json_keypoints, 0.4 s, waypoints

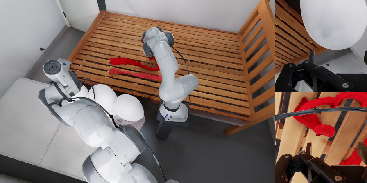R 273 -968 125, 11 -3 -99, -35 94 -6, 80. L 693 -180 534, 39 -30 -87, 61 79 0, 87. Camera 117 213 1290, 13 -50 -86, -97 -26 0
{"right": {"points": [259.7, -965.3, 244.7, 290.0, -1015.3, 128.5, 255.1, -921.3, 122.4]}, "left": {"points": [645.8, -143.6, 638.1, 725.8, -137.5, 534.0, 660.3, -222.3, 533.9]}}

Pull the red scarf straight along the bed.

{"right": {"points": [278.6, -959.7, 226.1, 318.4, -1003.4, 110.3, 244.4, -936.4, 102.9]}, "left": {"points": [645.8, -143.6, 638.2, 725.8, -137.5, 534.1, 660.3, -222.3, 534.0]}}
